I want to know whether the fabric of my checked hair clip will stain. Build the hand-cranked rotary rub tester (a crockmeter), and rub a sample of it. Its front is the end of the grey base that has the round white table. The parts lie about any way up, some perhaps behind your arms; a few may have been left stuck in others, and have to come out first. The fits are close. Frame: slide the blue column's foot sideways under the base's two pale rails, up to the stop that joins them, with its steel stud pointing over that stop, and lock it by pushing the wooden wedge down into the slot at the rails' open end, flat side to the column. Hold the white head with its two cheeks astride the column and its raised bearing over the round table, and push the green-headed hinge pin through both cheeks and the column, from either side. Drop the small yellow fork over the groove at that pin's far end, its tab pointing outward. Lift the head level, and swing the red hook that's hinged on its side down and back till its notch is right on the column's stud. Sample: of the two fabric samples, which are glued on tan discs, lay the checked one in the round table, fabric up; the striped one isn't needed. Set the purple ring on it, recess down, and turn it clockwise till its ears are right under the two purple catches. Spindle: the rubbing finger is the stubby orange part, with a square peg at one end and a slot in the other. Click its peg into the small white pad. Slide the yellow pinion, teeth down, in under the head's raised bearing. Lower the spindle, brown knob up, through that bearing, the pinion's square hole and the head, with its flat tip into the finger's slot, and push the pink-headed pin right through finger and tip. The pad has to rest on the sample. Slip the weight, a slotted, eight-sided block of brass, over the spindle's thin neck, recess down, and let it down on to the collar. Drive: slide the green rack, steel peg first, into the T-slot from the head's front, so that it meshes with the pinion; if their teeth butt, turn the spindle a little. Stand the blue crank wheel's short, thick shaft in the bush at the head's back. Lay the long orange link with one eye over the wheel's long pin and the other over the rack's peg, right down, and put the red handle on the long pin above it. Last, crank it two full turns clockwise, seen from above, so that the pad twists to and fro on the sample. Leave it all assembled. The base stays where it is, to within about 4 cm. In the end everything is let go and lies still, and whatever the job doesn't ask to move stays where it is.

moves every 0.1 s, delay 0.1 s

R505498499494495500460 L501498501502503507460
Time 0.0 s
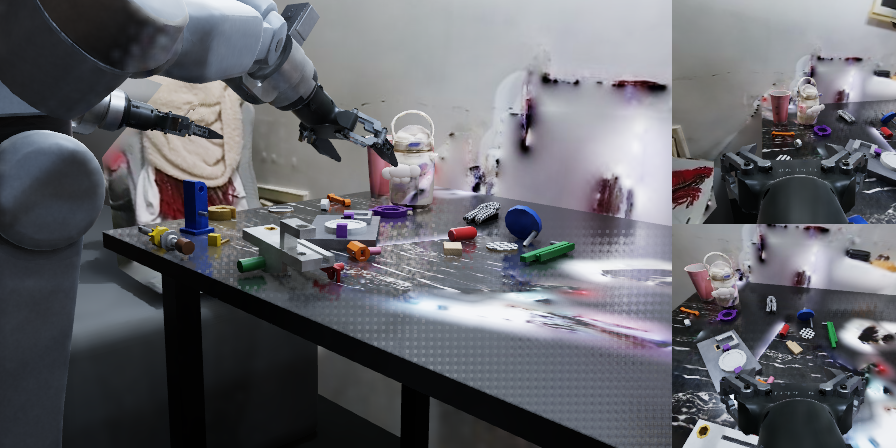C512 R508534516554561559575498433102e453489384 L440531605582529550552499415102e297504527

R509496498488491499460 L503497503504506515460
R517490497486490497467e569447502 L505488506506508516468
R515492497485488498487e574430504 L505487505506509515488
R518491495485487497500 L504489504506510515500e500495556
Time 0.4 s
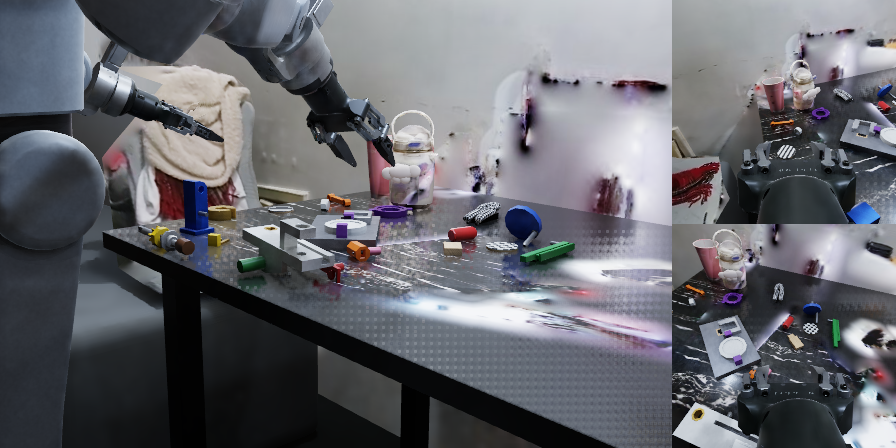C512 R511533516544572554584488447061e469476386 L441531606578545543541515410061e297501545

R518492495486488497500 L504490504505510515500e490463603
R519492495487488498500 L504491504505510515500
R518491495486486499500e535423522 L504494503506512516500
R522490491484484499500e532411527 L503496502505512516500
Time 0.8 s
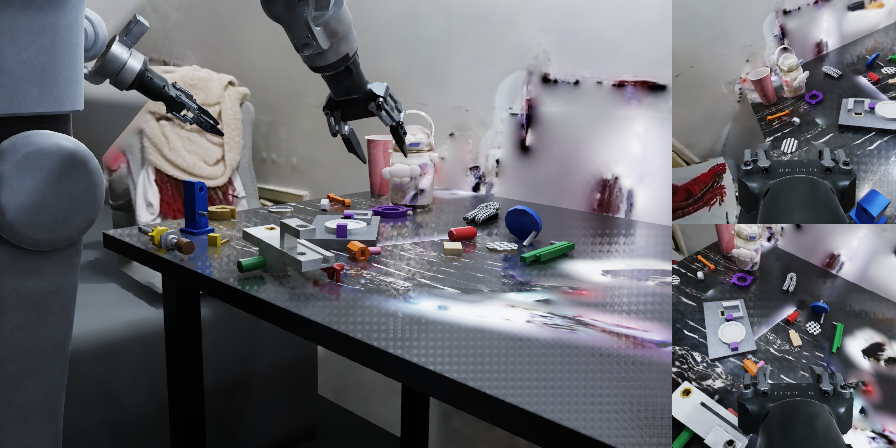C512 R513532516538578550590481461061e485456390 L442529607573558536525526407061e297486578

R527489486481482499500e530393535 L503495504505512515500e531417573
R533487481479480499500e525386539 L502496505504512515500e532425553
R542485473476479498500e518380542 L500496508504512513500
R548484466478485496500e508391534 L499498506502507511500e517459519
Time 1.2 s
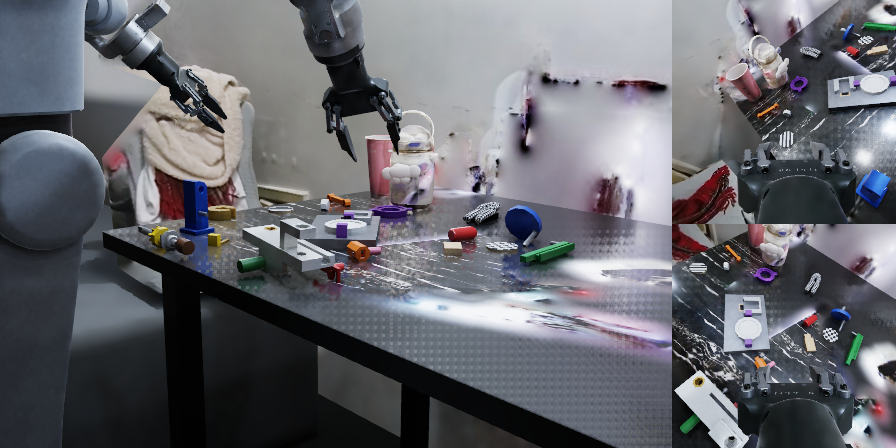C512 R510532521526583549596482480061e494440398 L444527607566570527502534406061e307456607

R555480461478486495500e500399532 L498498509502508508500e512466512
R549481466485492495500e494422523 L498500504501506508500e516467512
R535485480493499495500e493454514 L497499508502502508500e522461514
R515494491493494499500 L497498506502506513500e535441518
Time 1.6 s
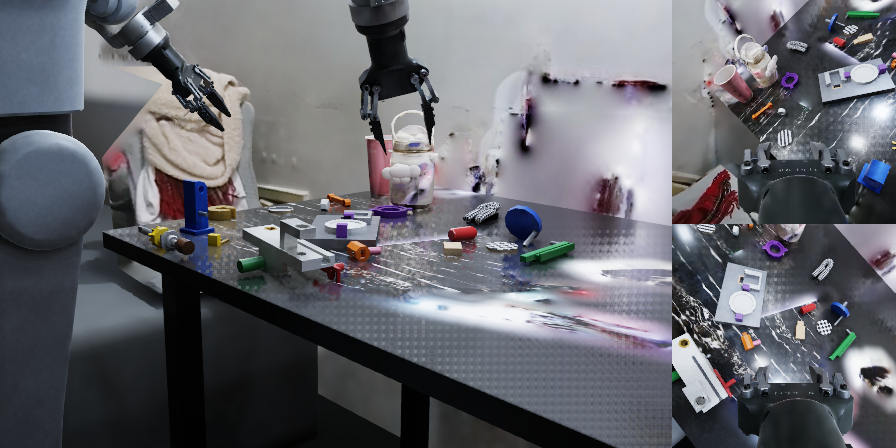C512 R523527512522591535597476499061e497412410 L445526607562575522491535407061e314444613

R510496496491487502500 L497496509503511518500e549416518
R518492498491486501500 L494494517504514522500e556402514
R517493497491486502500e497460542 L486491531507516526500e556393506
R517493497491485502500e495460546 L481487544508516527500e555391496
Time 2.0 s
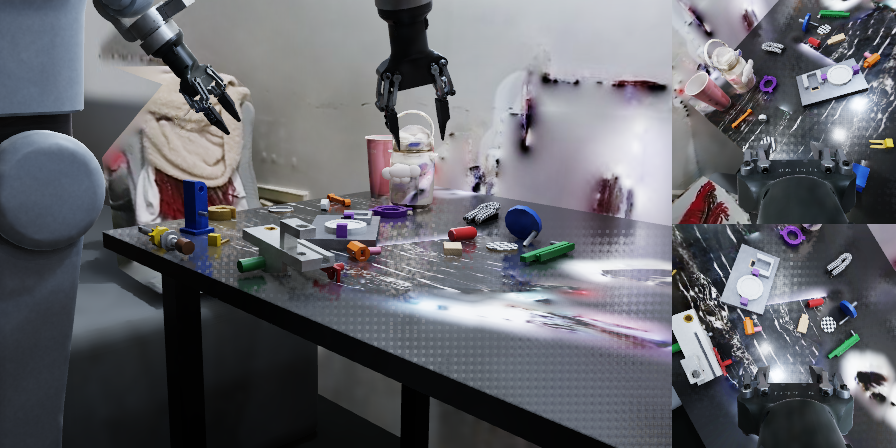C512 R525526511511596528596483522061e496402420 L449528599555583509471529409061e328429617

R520492494491485502500 L483484547507515525500e552401487
R518493495492485503500 L493484539505512519500e548428483
R517494496492485503500 L500492520501512514500
R515495496493487503500 L501496510499512511500
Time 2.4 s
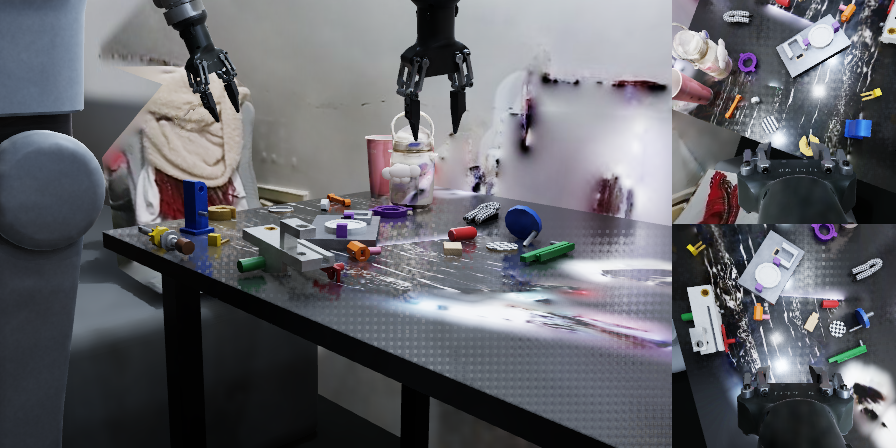C512 R530523510502598518590490543061e496393433 L445523609532595505447522418061e346401614

R512497498496492502500 L502497509500507507500e532473486
R510498498497493502500 L502498506499505506500e532474485
R507498498496492503500 L500498505498506507500
R509497498496492502500 L501497507499507507500
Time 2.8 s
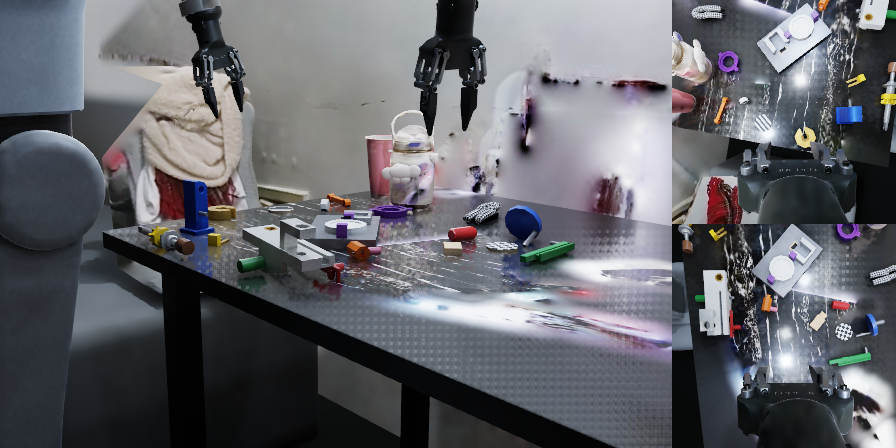C512 R534522508494599511582498557061e497392440 L445522611519598499434512426061e360391609

R508497499497493502500 L501498506499506506500
R505499500499496501500 L502497505497509508500e529492490
R503500501 L503497505496512510500e537495490
L504497509499507506500
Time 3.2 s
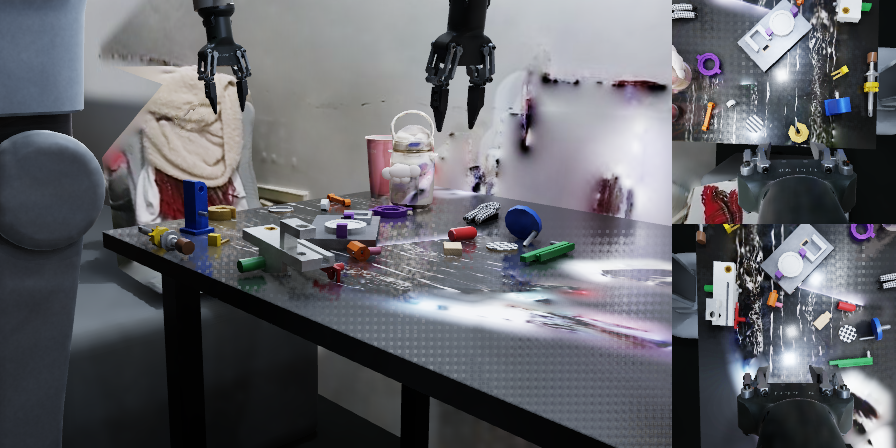C512 R536521508492599508578501562061e498393444 L445521611506600492423500437061e369389606

L503499506
hold
hold
hold
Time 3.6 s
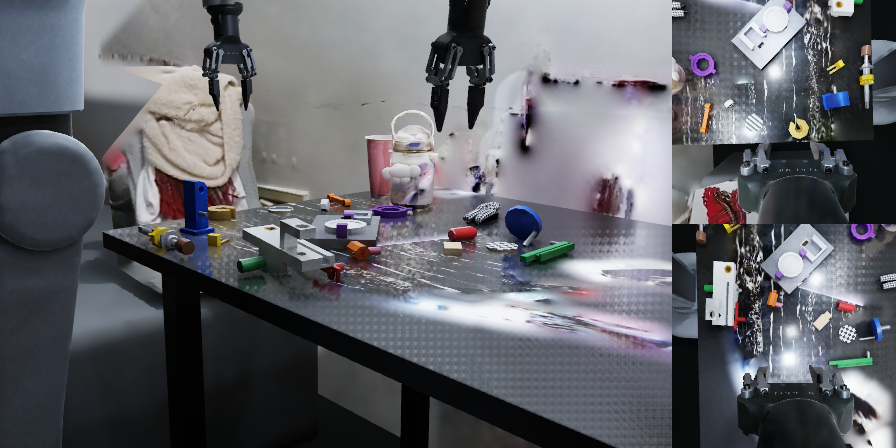C512 R536521508492599508578501562061e498393444 L446520613505600493422499437061e374389606

R505508507502505500515 L509510492495501498500
R511516514504510500515 L518520485491501495500
R512520514505511500511 L520524484489500495500
R513520514505511500500 L521522485489501495500
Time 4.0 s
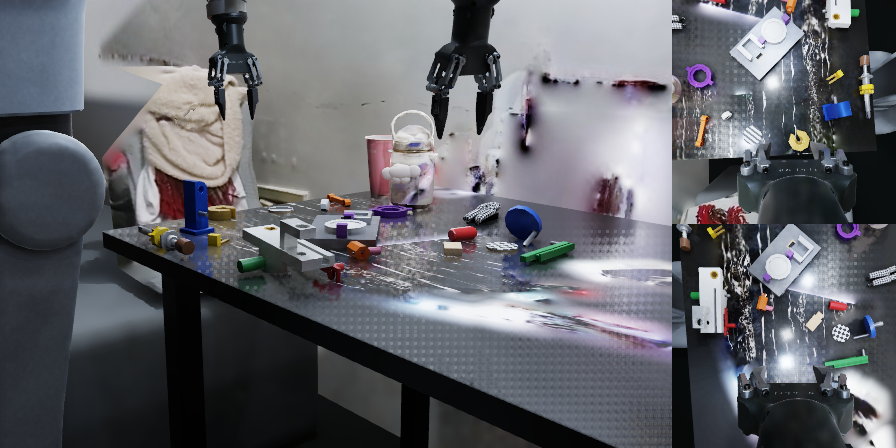C512 R539526513494599514584498554075e500397445 L451527608510598482421496439061e376395609

R513520514505511500500 L523522485490501494500
R513520514505511500500 L522522486490500494500
R512520514505511501500 L522523485489500494500e507533514
R513520515505511502500 L522523486490500494500e507536513
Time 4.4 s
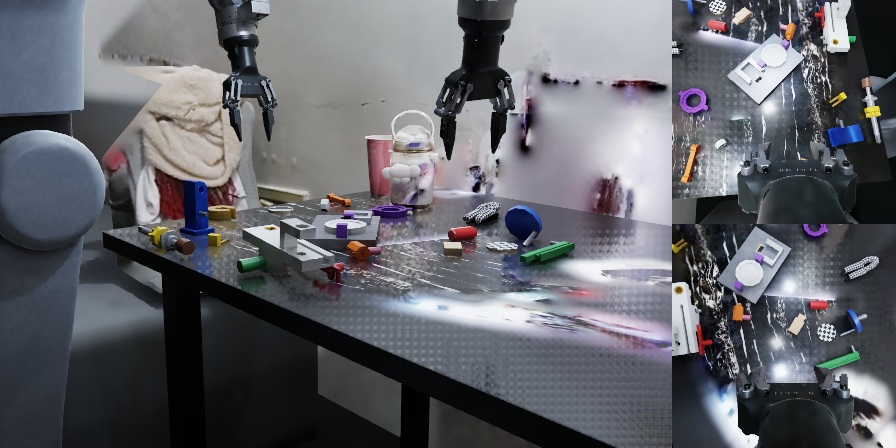C512 R544533518496598521591494541075e504403446 L459535601516594469420494441061e380405613

R513519514505511501500e510524498 L521523486490500495500
R514520514506511501500e509525497 L522522485490500494500
R512520516507511502500 L523522486490500494500
R513520514506511502500 L522522486490501495500
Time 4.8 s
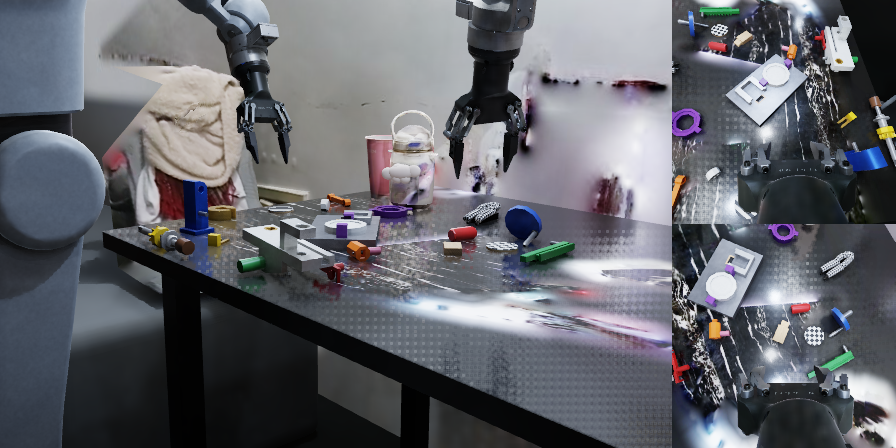C512 R549540525499595530596493526075e507413446 L467545594523586455418492443061e384419617

R513519514505511502500 L522522486490501494500
R514520514505511503500 L523523487490500494500e511542502
R513520515506510503500 L521524487490500495500
R515522517507511503500 L514513494495499496500
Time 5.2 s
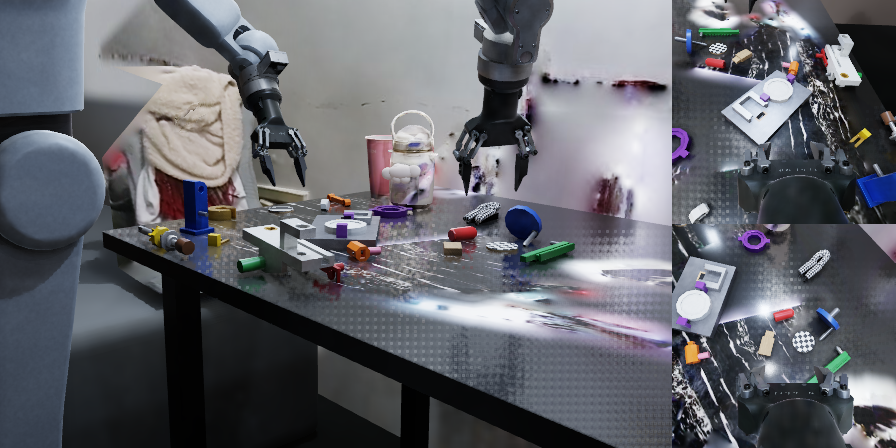C512 R555549532501592539600495508075e510423448 L477555586529575440416489446061e390433617

R514522517507511503500 L506503502
R512519514505510502500 L503497503
R509516511503507502500e502522503
R506513510503504502500e502520503
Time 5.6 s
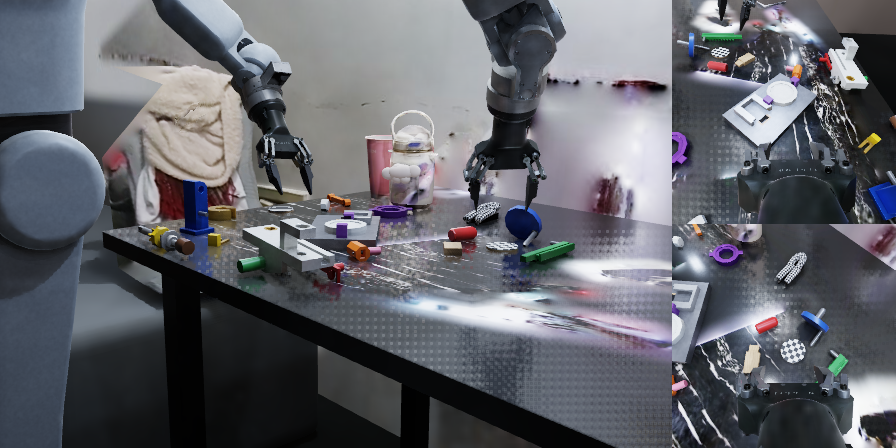C512 R560557539504589546600498495075e512432451 L478556586530574440417490445061e391438617

R505512507502503501500
R504510506502503501500
R502507507
R502506504501502501500
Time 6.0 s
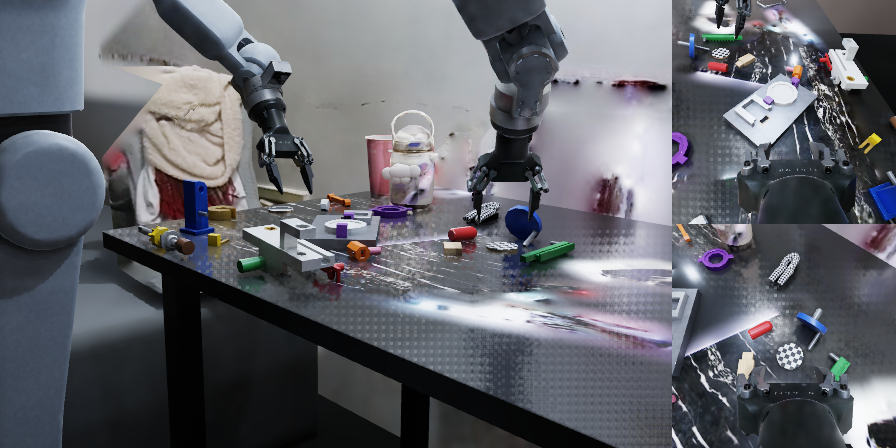C512 R562560541504588548600500491075e512437452 L478556586531574440417490445061e391438617

R502505505
R503506505501502500500
R502506505501502501500
R501504503
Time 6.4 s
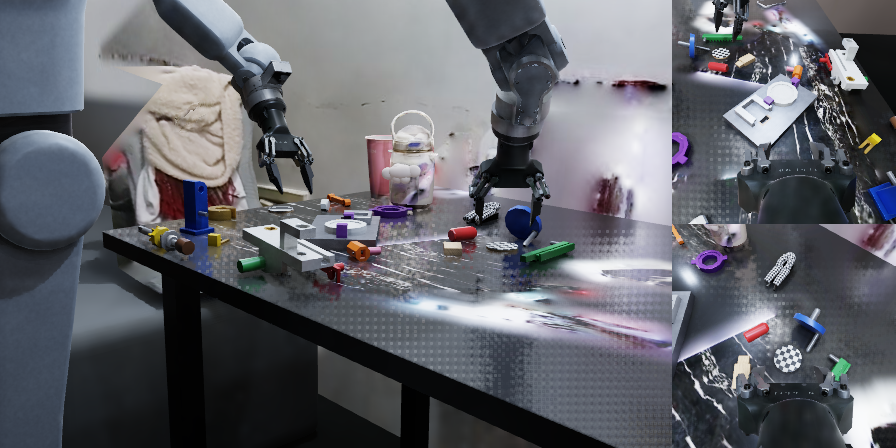C512 R563563543505587549599501488075e512440454 L478556586531574440417490445061e391438617

hold
hold
hold
hold
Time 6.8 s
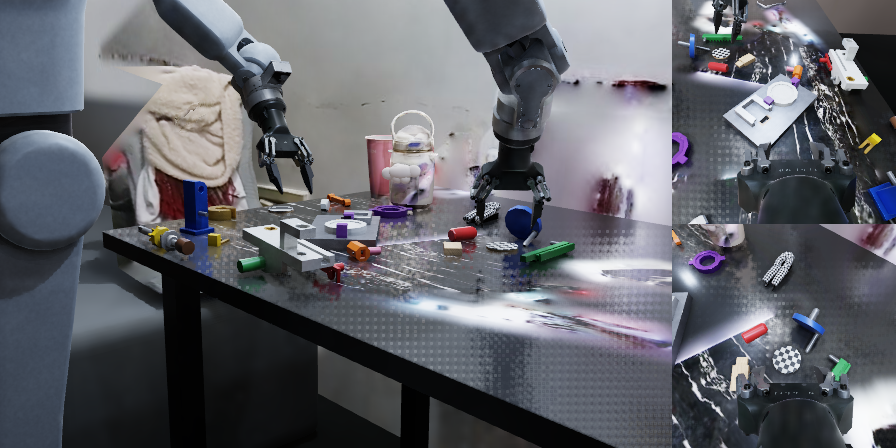C512 R563563543505587549599501488075e512440454 L478556586531574440417490445061e391438617

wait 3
R486498493500496500500
R474496487500492500500
R479496488500494500500
R481496490501494500500
R481495491501493500500
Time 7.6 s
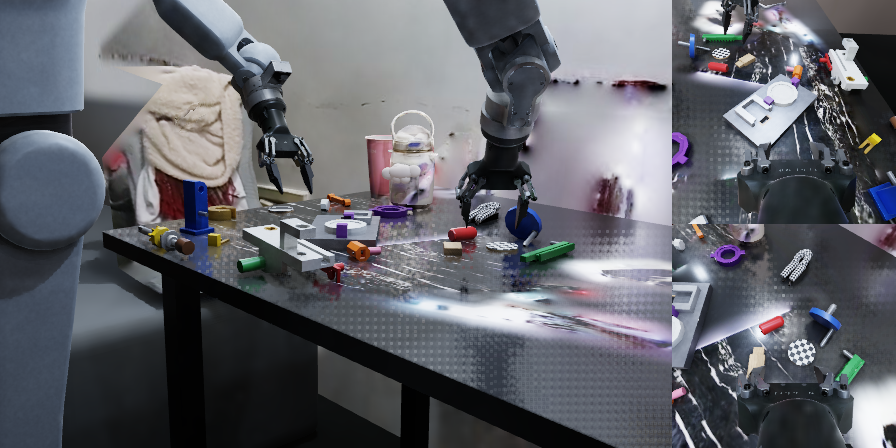C512 R556562539501587550600501496075e512437449 L478556586531574440417490445061e391438617

R482496489500495500500
R486496492500496500500
R491498496
R493501498500498500500e500503493
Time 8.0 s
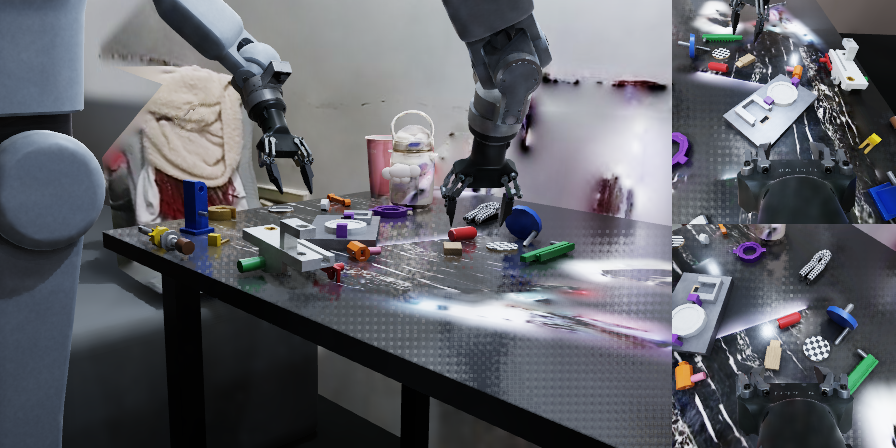C512 R549561536497587550600502503075e512435445 L478556586531574440417490445061e391438617

R493503499500497500500e500504494
R492504499
R493504499500498500500
R493503499
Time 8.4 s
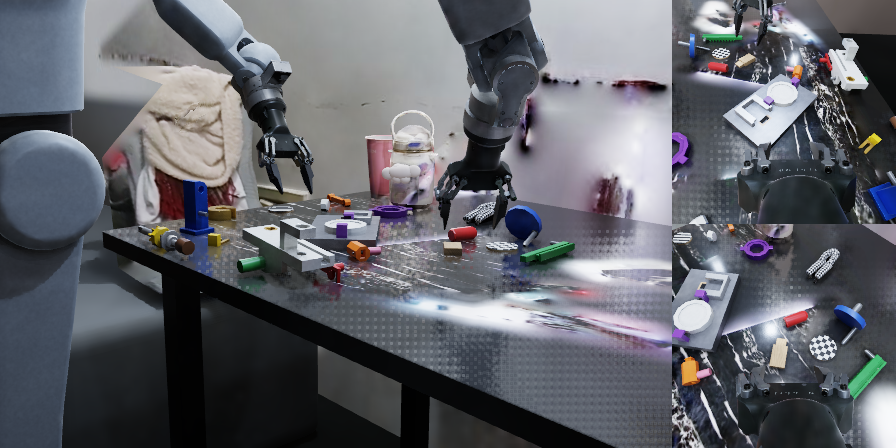C512 R547562536496587550600502506075e512435444 L478556586531574440417490445061e391438617

R493504498500498500500
R494503498
R497502498
hold
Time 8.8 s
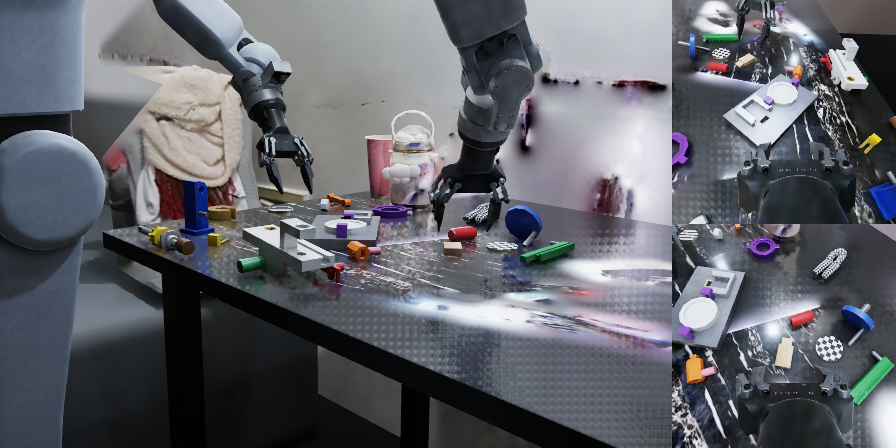C512 R544563536494587550600502508075e512436444 L478556586531574440417490445061e391438617

hold
hold
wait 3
R497499495499491499500
R494498489498483499500
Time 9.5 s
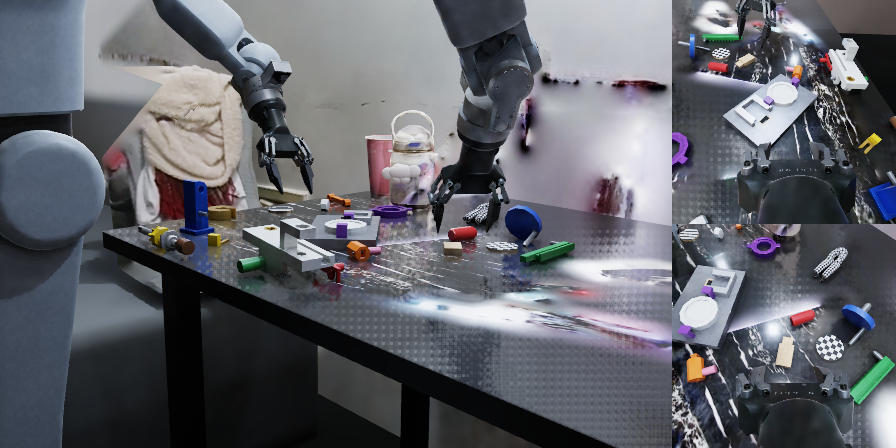C512 R543564535493587549599502511075e512436444 L478556586531574440417490445061e391438617

R497496488498482499500
R498496489498482498500
R498497488498482498500
R497496489498482499500
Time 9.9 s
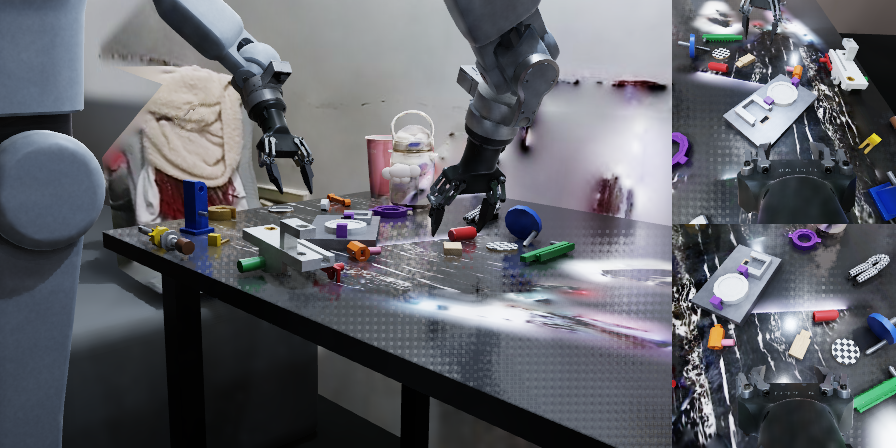C512 R540563530482588543593501537075e512434447 L478556586531574440417490445061e391438617

R497496488499482500500
R497496489500481500500e500506505
R497498488500481500500e501508504
R496498490501482501500
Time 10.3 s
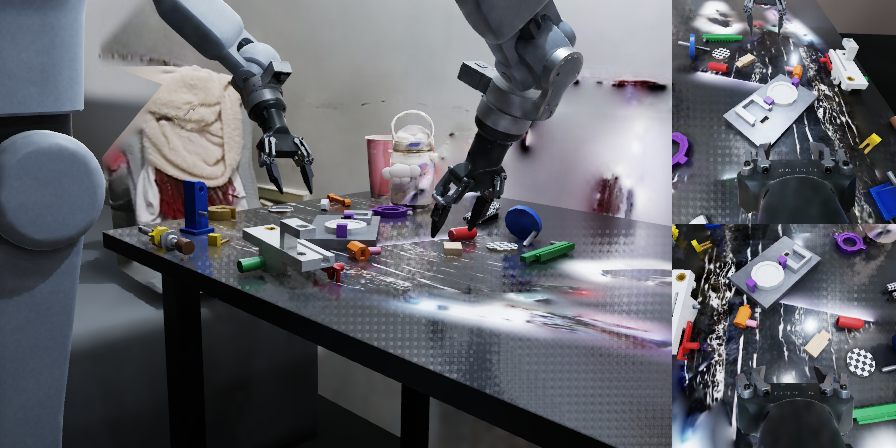C512 R537562523469589534576502565075e512435450 L478556586531574440417490445061e391438617

R497497490501482501500
R497498490501484501500
R499499494501490500500
R498502497501494500500
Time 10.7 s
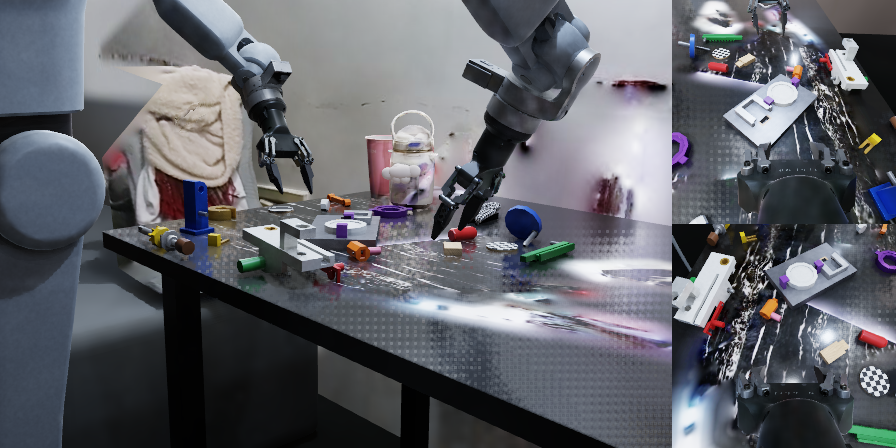C512 R535561519461588528561502579075e512438452 L478556586531574440417490445061e391438617

R496504499501494501500
R495505499500494501500
R496505500500495500500
R496505500501495500500e500511498
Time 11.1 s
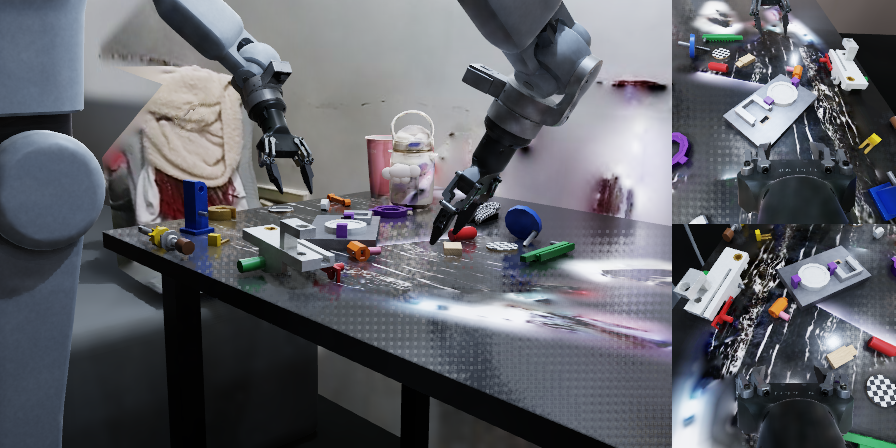C512 R533562518458587525554502584075e512440454 L478556586531574440417490445061e391438617

R497504500501496501500e500511496
hold
hold
hold
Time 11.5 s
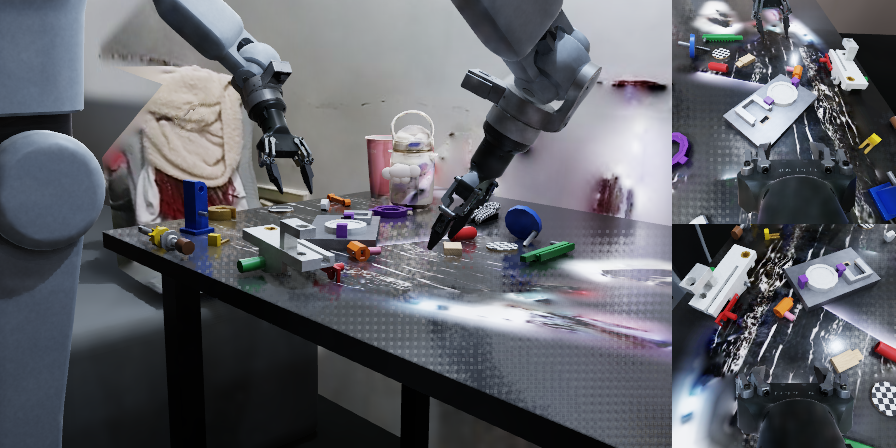C512 R532564518456587524550501587075e512441452 L478556586531574440417490445061e391438617

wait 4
R500496487497502495500
R501493476494504491500
R498492481496503494500
R496494486497502496500
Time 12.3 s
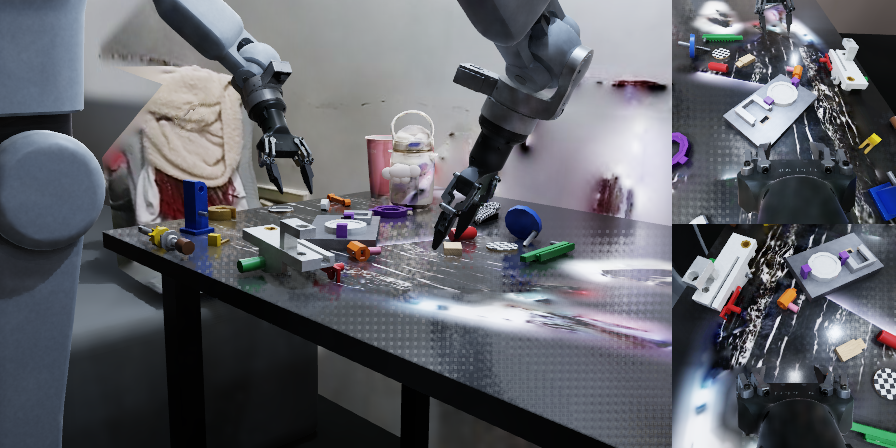C512 R533562512464591521554501584075e512435447 L478556586531574440417490445061e391438617

R498495483496503495500
R500494483496503494500
R498495487497502495500
R498497493
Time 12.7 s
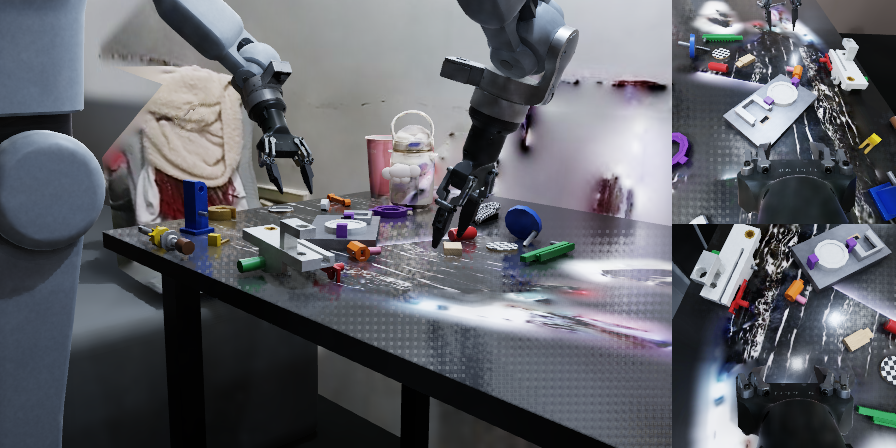C512 R533560506472595517557502582075e511430442 L478556586531574440417490445061e391438617

R498501494499501498500
R500503493498501497500
R498504493498501498500
R499504493498501498500e499501492
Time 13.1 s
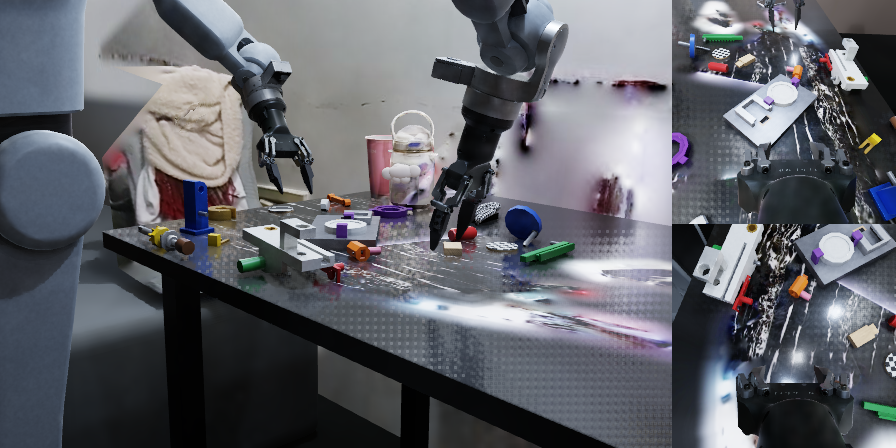C512 R533561504475596516558502581075e511428440 L478556586531574440417490445061e391438617

R499504492498502497500e499500491
R498503495
R498501497
hold
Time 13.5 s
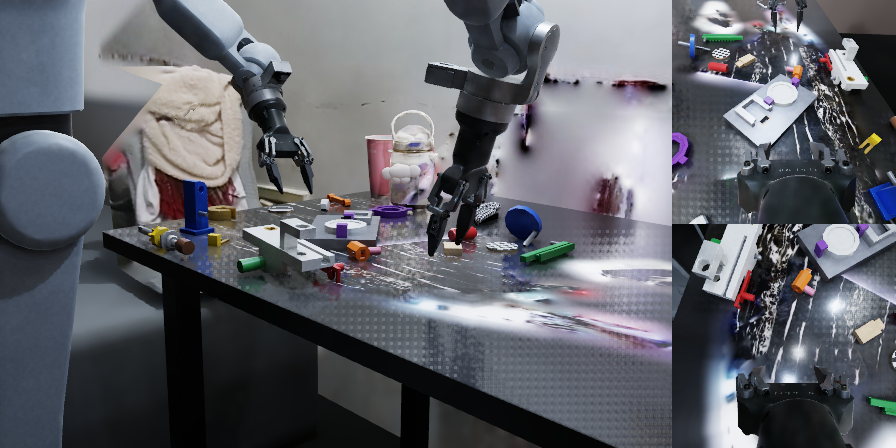C512 R532563502478596515560502580075e510428437 L478556586531574440417490445061e391438617

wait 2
R503498491499508499500
R504497483499515499500
R502496479500518499500
R501496480500518500500
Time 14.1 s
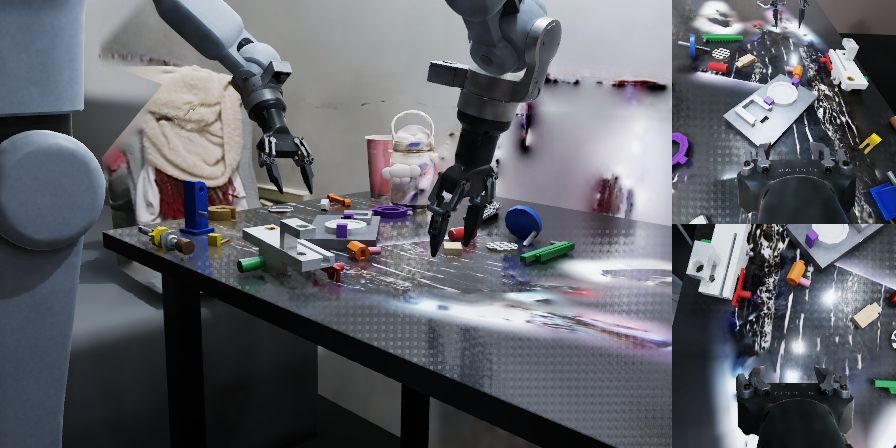C512 R534562496482597517573501568075e509427431 L478556586531574440417490445061e391438617

R501495481500517500500
R502496482500517500500
R500497490501510500500
R500498491501509500500e493504481
